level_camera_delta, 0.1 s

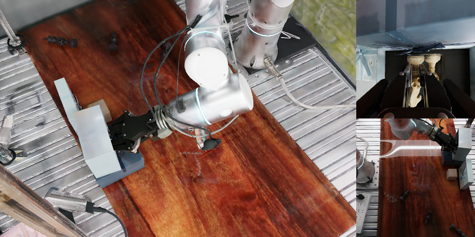R -190 891 382, -88 46 -13, 15 0 -99, 13. Camera 1007, 2 89 46, 100 -2 0

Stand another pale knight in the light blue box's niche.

R491502496500500500492
